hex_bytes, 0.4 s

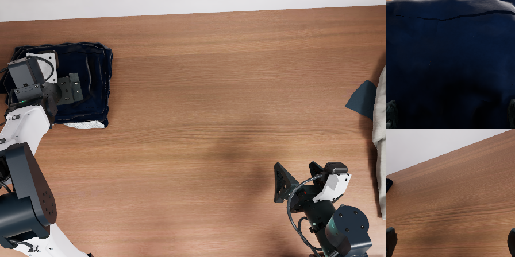R 218 757 199, -26 28 93, 91 39 13, 91. L -361 831 446, -12 73 67, 99 2 15, 91. Camera 910, -1 93 36, 100 1 0

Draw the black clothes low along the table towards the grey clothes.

7FF7BA8348087BE8240005CCC2E64E7FB7FD808000
